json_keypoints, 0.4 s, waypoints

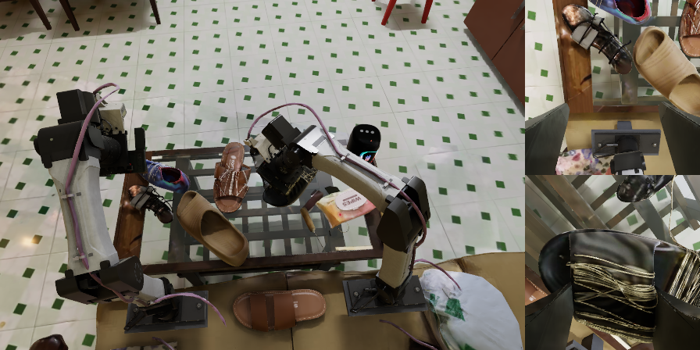R 298 -37 158, 22 29 -93, 78 -63 -1, 61. L 280 354 313, 48 0 -88, 1 -100 1, 86. Camera -134 48 964, 50 -3 -87, -7 -100 -1
{"right": {"points": [272.0, -71.2, 270.0, 266.8, -11.2, 158.5, 330.1, -62.4, 157.8]}, "left": {"points": [222.4, 354.3, 418.1, 280.9, 301.1, 313.4, 279.5, 407.4, 312.5]}}

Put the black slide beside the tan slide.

{"right": {"points": [217.3, -44.9, 290.0, 200.2, -0.4, 177.9, 241.2, -2.5, 178.4]}, "left": {"points": [222.0, 354.1, 418.6, 280.3, 300.6, 313.8, 279.2, 407.6, 313.2]}}
